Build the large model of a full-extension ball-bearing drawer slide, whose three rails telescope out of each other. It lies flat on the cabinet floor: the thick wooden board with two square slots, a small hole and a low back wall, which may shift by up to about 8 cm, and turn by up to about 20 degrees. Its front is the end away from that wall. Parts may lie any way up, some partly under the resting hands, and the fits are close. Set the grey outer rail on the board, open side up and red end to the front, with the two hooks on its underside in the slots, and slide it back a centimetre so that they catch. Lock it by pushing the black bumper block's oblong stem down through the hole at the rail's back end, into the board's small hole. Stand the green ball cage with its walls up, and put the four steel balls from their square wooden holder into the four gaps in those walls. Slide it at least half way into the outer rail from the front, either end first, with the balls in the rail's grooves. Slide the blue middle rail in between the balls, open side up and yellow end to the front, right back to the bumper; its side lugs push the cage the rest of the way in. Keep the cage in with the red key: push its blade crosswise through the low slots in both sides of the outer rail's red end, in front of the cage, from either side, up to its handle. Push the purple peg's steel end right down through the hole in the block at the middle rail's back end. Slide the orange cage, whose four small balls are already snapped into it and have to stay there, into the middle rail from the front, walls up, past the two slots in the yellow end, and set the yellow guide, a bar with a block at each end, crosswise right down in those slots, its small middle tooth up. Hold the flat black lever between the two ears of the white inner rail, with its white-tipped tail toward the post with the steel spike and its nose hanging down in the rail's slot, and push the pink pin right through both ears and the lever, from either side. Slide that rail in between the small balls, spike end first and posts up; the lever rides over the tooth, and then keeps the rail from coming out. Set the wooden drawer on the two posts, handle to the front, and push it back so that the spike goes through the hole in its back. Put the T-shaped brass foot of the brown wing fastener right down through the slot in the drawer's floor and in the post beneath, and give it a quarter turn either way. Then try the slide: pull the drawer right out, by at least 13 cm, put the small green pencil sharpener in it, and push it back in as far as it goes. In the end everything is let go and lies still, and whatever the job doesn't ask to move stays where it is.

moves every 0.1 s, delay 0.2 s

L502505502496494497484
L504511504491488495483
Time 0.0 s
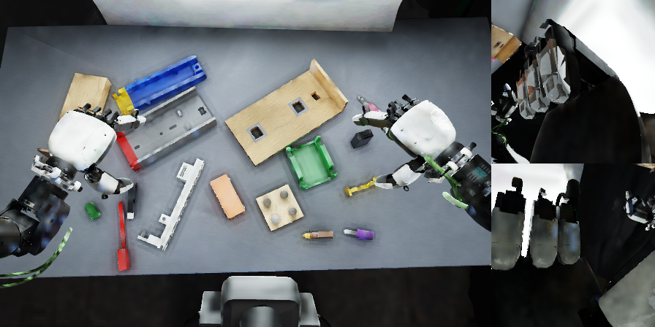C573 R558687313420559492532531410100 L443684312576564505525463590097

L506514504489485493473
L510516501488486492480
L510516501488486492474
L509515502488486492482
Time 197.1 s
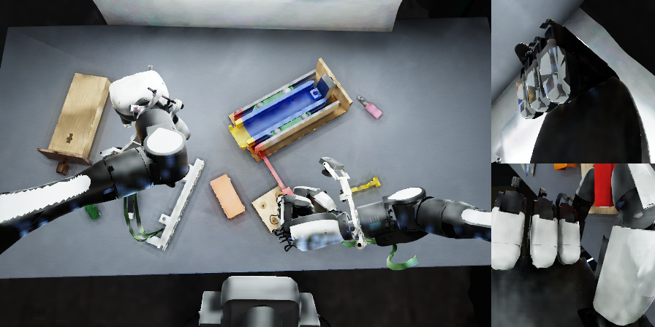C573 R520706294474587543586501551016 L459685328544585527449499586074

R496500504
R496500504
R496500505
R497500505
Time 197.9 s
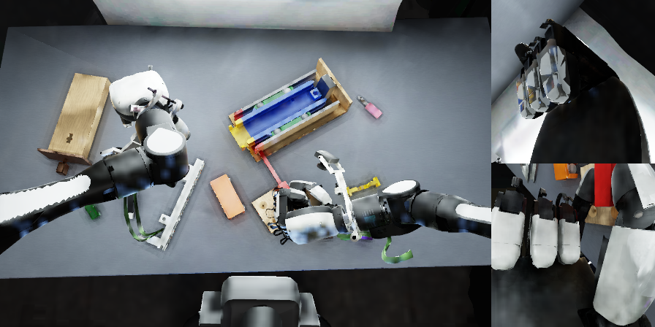C573 R519706297474587543586501551016 L459685328544585527449499586074

R498500502
R497500504500500501490
R492499511
R489499517
R486499521
R486500522
R486499522
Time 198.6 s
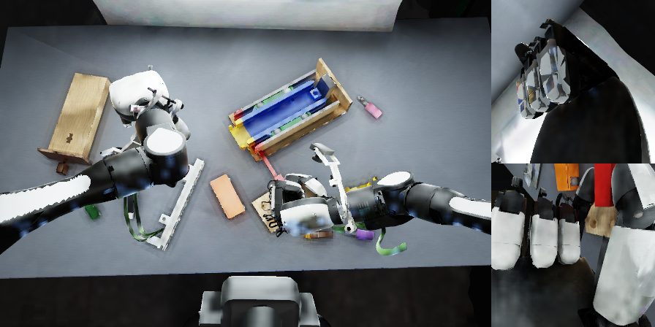C573 R516706302473587542586502551016 L459685328544585527449499586074

R486499522
R489499516
R492499511
R494499508
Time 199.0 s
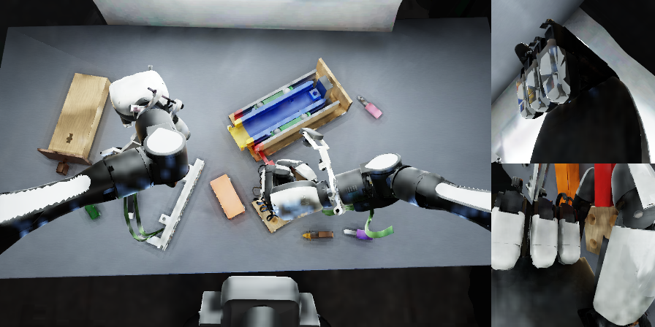C573 R512707309473587542586502551016 L459685328544585527449499586074

R495499507
R496500505
R497500504
R497499502
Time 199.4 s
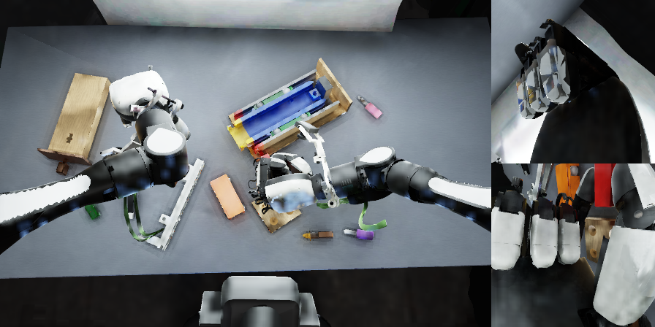C573 R510707312473587542586502550016 L459685328544585527449499586074

R498498501
R499498502
R499498503
R499499503
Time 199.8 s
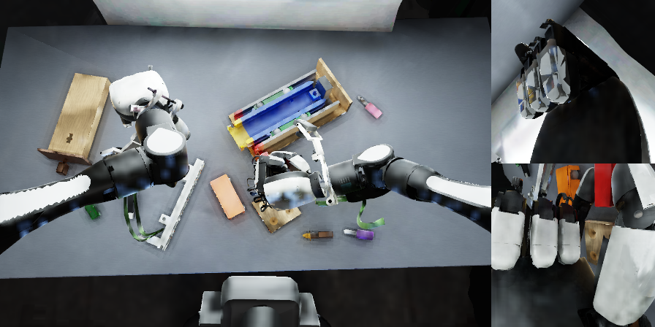C573 R509707313474587542586502550016 L459685328544585527449499586074

R499500503
R498500504
R497499506
R496499507
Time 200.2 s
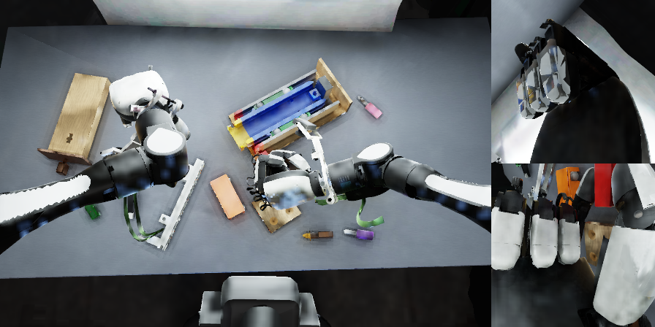C573 R509707314473587542586502551016 L459685328544585527449499586074

R495499507
R495499507
R495499507
R496499505
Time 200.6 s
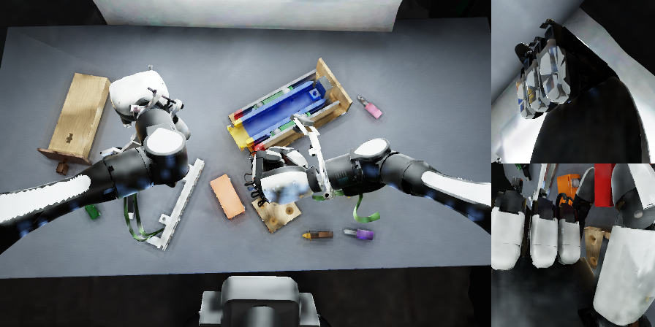C573 R508707316473587542586502551016 L459685328544585527449499586074

R496499504
R496499504
R496499504
R496499504
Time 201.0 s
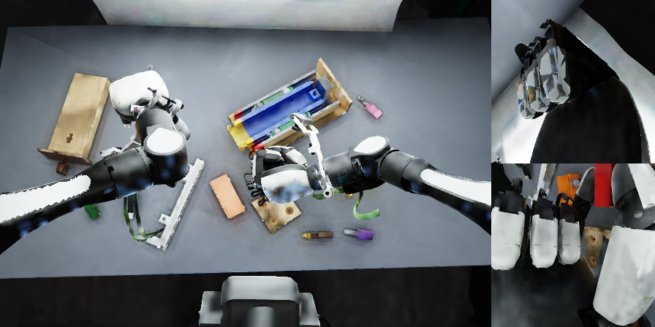C573 R508707316473587541585502552016 L459685328544585527449499586074

R497499504
R497499504
R497499504
R497499504
R497499504
R497499504
R497499504
R497499504
R498499502
R500500501500500500490
R499500501500500500526
R499499501500500500526
R499500501500500500518
R501500499500500500512
R501501498500500500509
R501501498499500500507
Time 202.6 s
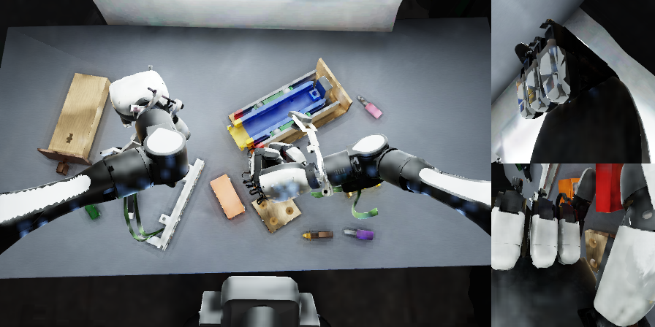C573 R507706317473587542586502552027 L459685328544586527449499586074

R501500499499500500506
R501500499500500500505
R501500500500500500505
R501491499500500500505
R501481500500500500505
R512478492501496500500
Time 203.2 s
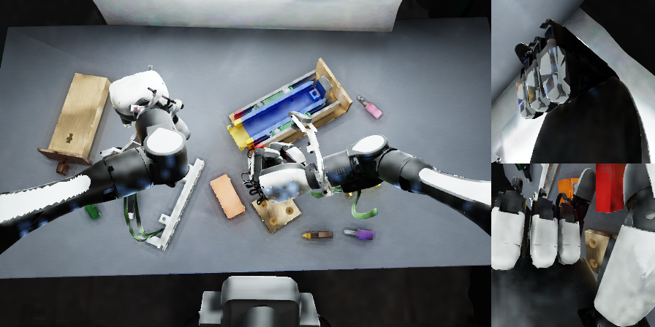C573 R507706317473587542586502552030 L459685328544586527449499586074

R525482486503491499500
R524491488502493498500
R527498488502494498500
R530501484503491498500
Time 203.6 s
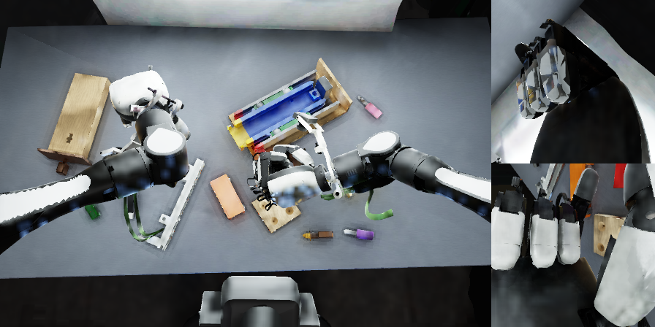C573 R510700312470586540582502558030 L459685328544586527449499586074

R532504478502489498500
R534503480502490497500
R534503479502490497500
R533502481503490497500
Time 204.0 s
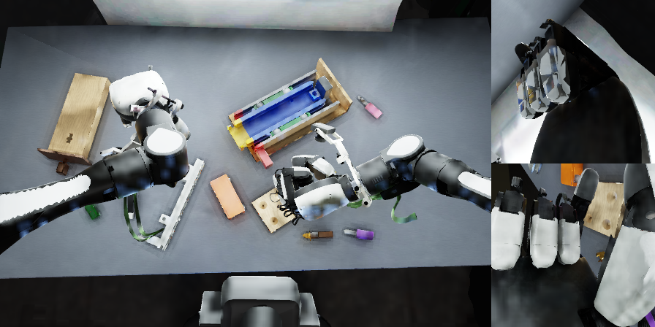C573 R520700305466585539574499568030 L459685328544586527449499586074

R533503479502489497500
R533503479502489498500
R533503480502490498500
R534504481502490497500
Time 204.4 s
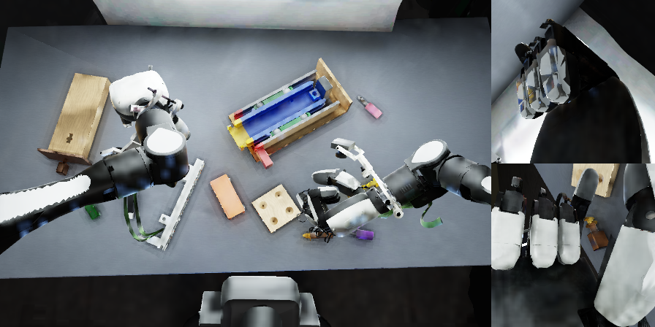C573 R531701296461585537562494578030 L459685328544586527449499586074

R534503480502490497500
R533503480502490497500
R532503480502490497496
R530503482502491497500
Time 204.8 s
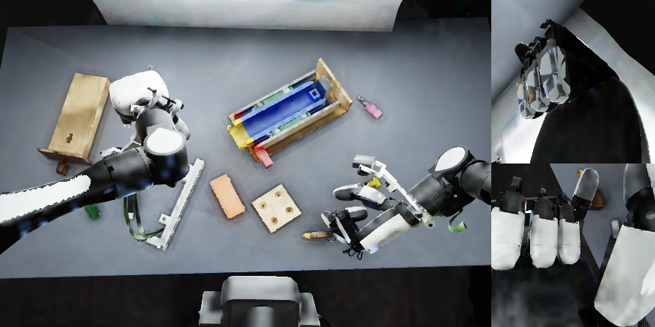C573 R543702288458584533550491586030 L459685328544586527449499586074

R527503484501492497500
R522502488501493497500
R513501494501496498500
R510503496501498499500
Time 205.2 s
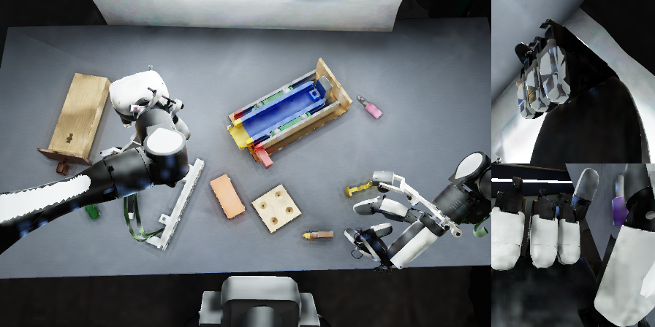C573 R553703280456585530538487592030 L459685328544586527449499586074

R510505495501497499500
R510507494
R507505495500498499500
R506505495500498500500
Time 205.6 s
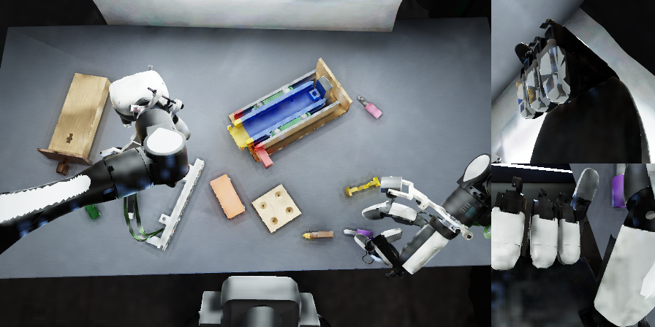C573 R557704278456585530534485593030 L459685328544586527449499586074

R505505496500497500500
R506505495
R505504495500498500500
R504503496
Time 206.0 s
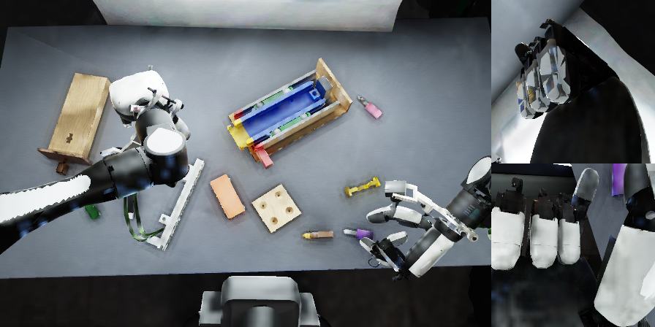C573 R559706277455585529531485594030 L459685328544586527449499586074

R501502499
hold
hold
hold
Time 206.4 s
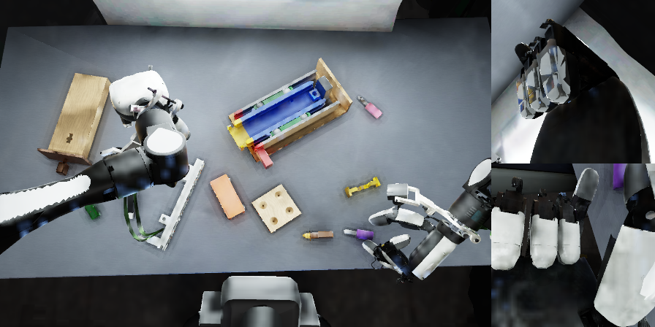C573 R561707276455585528530485594030 L459685328544586527449499586074

hold
R501506500
R501511500
R500510499
R499509499
R500509499
R500509500
